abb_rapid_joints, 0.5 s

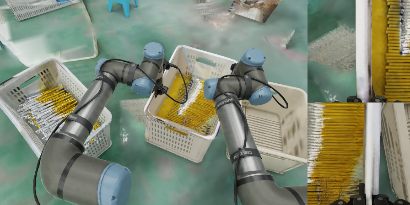R joints -77 -103 -82 -80 90 26, 624 -279 294, 9 0 -100, -24 -97 -2, 9. L joints -97 -106 -81 -79 89 6, 608 62 277, 9 -5 -99, -24 -97 3, 9. Camera -2 -7 1143, 54 6 -84, 16 -99 3
T_ROB_R: MoveAbsJ [-77.4,-103.3,-81.9,-80.5,90.2,26.5], vmax, fine, tool0;
T_ROB_R: g_MoveTo 9.3;
T_ROB_L: MoveAbsJ [-97.3,-106.1,-80.7,-78.7,88.7,6.2], vmax, fine, tool0;
T_ROB_L: g_MoveTo 9.1;

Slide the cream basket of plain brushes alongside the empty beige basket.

T_ROB_R: MoveAbsJ [-80.3,-104.9,-79.9,-81.2,91.0,19.0], vmax, fine, tool0;
T_ROB_R: g_MoveTo 0.0;
T_ROB_L: MoveAbsJ [-100.4,-105.6,-81.1,-79.0,89.3,-1.1], vmax, fine, tool0;
T_ROB_L: g_MoveTo 0.2;
